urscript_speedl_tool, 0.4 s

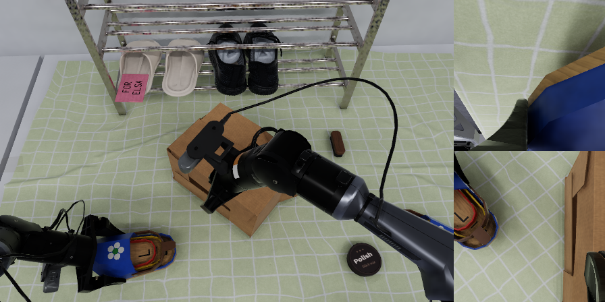R -21 563 297, -40 87 30, 58 -2 82, 0. L -224 720 200, 60 79 9, -14 0 99, 86. Camera 777, 0 84 54, 100 0 0

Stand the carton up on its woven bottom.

speedl(in_tool([0.075, 0.060, 0.040, -0.05, 0.02, 0.07]), a=5) # right
rq_move(255) # right
speedl(in_tool([0.083, 0.023, -0.072, -0.28, 0.01, -0.38]), a=5) # left
rq_move(138) # left
